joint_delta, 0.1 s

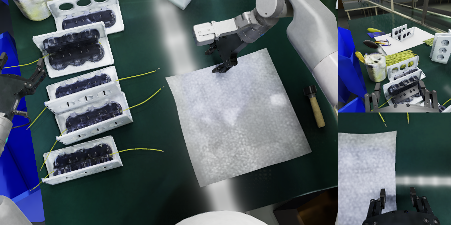R joints 70 25 -81 -47 17 2 76, 519 -107 36, -11 46 -88, 97 23 0, 46. L joints 2 13 -31 -125 -1 50 -47, 468 323 245, 93 -25 -26, -26 -97 -1, 70. Camera 124 49 1062, 25 -2 -97, -9 -100 0

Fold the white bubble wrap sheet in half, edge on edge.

R499496490510503492494501
